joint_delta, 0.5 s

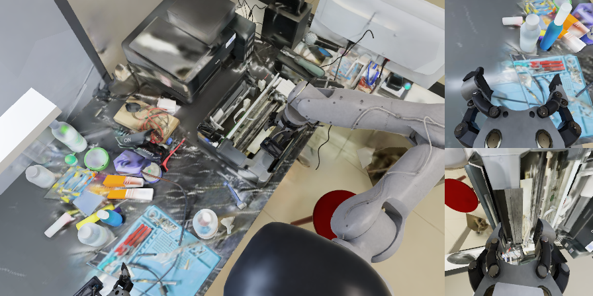R joints -58 17 55 -116 -44 -57 31, 327 -431 167, 19 9 -98, 98 -3 19, 64. L joints 89 -83 -94 -126 78 -6 -63, 460 258 144, 81 -9 -58, -12 -99 -1, 121. Camera 200 32 1194, 22 -28 -94, -79 -61 0

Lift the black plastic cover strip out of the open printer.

R162500764564517497493499
